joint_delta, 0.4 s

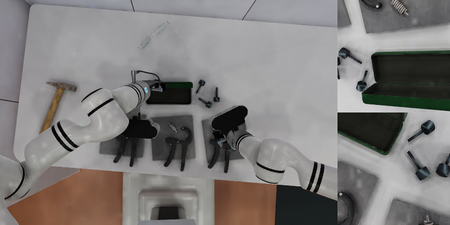R joints 41 79 -156 -100 42 53 53, 305 -183 39, 25 11 -96, 42 -91 1, 11. L joints -59 -101 128 69 126 60 -56, 443 28 119, 33 -28 -90, 11 96 -25, 0. Camera 303 -5 868, 6 0 -100, -2 -100 0

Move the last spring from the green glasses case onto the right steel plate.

R484517502520489491487512 L442450456352453452564500
